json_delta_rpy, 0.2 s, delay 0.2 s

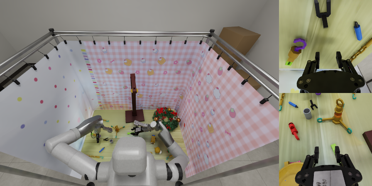R 361 32 125, 6 83 -56, 100 -10 -3, 35. L 303 373 62, -21 19 -96, -93 -34 14, 36. Camera -113 -31 1173, 69 0 -72, 0 -100 1

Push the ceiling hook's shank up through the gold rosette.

{"right": {"grip": 0.52}, "left": {"position": {"x": 14.9, "y": 12.9, "z": -1.2}, "rotation": {"roll": 3.2, "pitch": -0.9, "yaw": -7.9}, "grip": 0.51}}
